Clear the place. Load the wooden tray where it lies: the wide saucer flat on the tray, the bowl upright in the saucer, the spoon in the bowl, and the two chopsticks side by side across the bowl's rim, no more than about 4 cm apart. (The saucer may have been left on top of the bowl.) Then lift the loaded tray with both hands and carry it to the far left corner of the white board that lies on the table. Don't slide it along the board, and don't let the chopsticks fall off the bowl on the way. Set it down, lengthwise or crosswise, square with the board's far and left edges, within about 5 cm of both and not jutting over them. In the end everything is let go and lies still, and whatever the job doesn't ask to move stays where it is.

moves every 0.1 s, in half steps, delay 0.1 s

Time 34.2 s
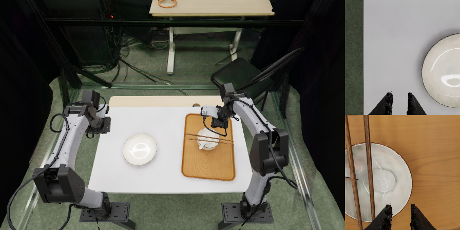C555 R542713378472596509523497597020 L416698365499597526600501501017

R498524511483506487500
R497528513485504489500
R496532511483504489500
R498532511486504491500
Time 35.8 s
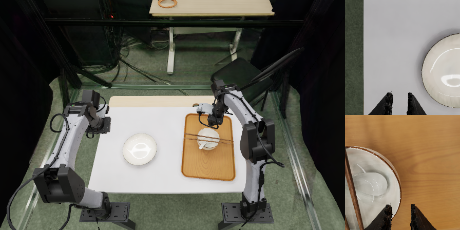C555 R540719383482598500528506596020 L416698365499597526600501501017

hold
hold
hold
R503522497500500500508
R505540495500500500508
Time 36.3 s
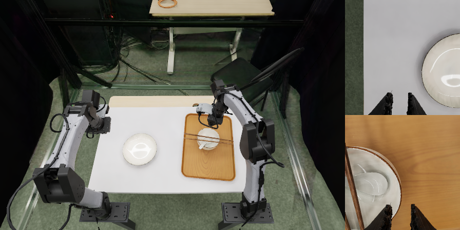C555 R540718383482598500528505596021 L416698365499597526600501501017

R505546495500500500505
R502546502
R501538512507500503500
R499536515509500502500
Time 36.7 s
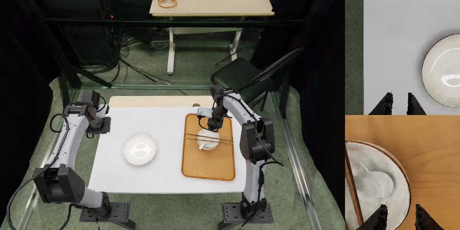C555 R541724380483598496528509596028 L416698365499597526600501501017

R499532515509500502500
R499532513507500503500
R498530511507500503500
R498532511507500503500
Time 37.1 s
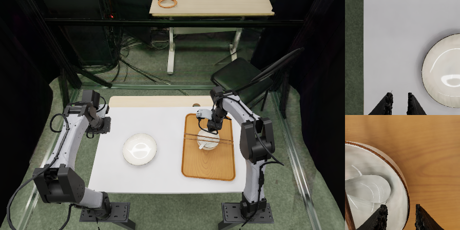C555 R541728381483598497528508596028 L416698365499597526600501501017

R500534508
R500530508
R498524509
R498518509
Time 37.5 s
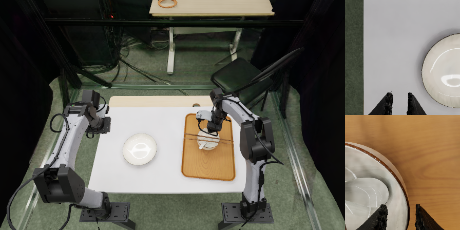C555 R541730381483598498528507596028 L416698365499597526600501501017

R498516509
R499516506
R499516506
R499512504
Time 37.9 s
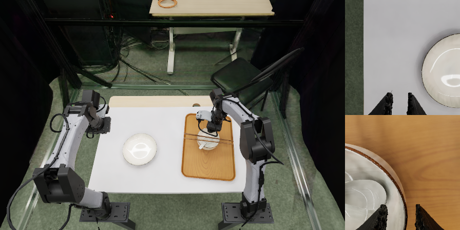C555 R541731381482598499528506596028 L416698365499597526600501501017

R499506506
R499502504
hold
hold
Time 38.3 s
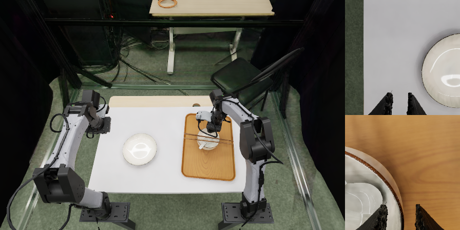C555 R541732382482598500528505596028 L416698365499597526600501501017

hold
hold
R500500498498500500495
R500500498498500500495
R500500498498500500494
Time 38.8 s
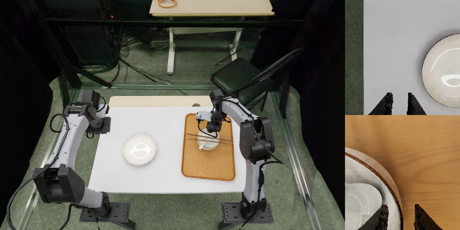C555 R541733382482598500528505596025 L416698365499597526600501501017

R500498498498500500494
R500496498498500500494
R500496498498500500494
R498496498498500500494
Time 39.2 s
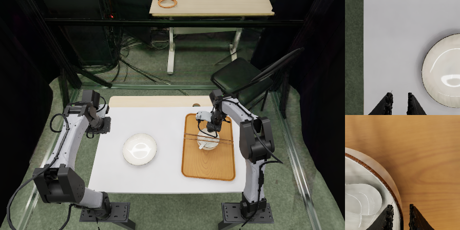C555 R541733382482598500528505596016 L416698365499597526600501501017

R498496498500500500495
R500494498500500500495
R500494500500500500495
R502494500500500500495
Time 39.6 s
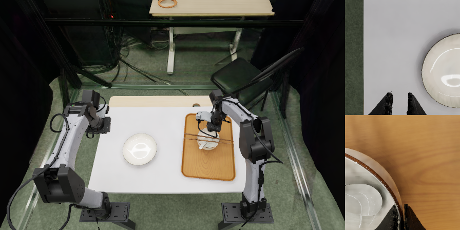C555 R541733382482598499528506596007 L416698365499597526600501501017

R500496500500500500495
R500496502502500500495
R500498502502500500495
R503488503502500500507
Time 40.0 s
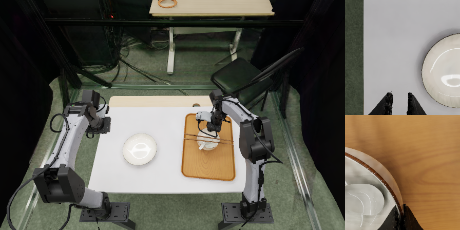C555 R541733381482598498528507596005 L416698365499597526600501501017

R503478503
R500466502
R500456502
R502444500
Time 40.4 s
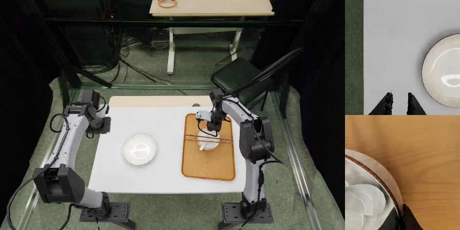C555 R540731382481598499528507596005 L416698365499597526600501501017

R503432495
R503442493
R504458489
R505472487
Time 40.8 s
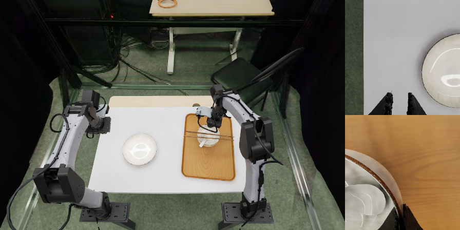C555 R540725383481598500528506596005 L416698365499597526600501501017

R506476489
R504476491
R503476493
R501476496
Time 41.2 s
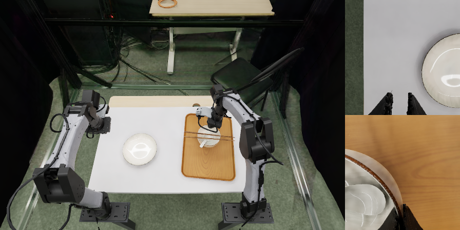C555 R540725382482598497528508596005 L416698365499597526600501501017

R502476500
R500478502
R501480504
R498490502
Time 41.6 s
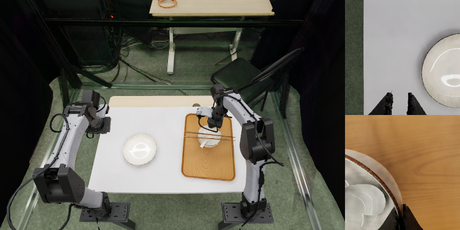C555 R541723381482598498528507596005 L416698365499597526600501501017

hold
R500504500
R500504500
R500504500
R500504500
R500504500
R500504500
R500504500
R500504500
R500504500
R510490500500500500504 L516502488499510506512
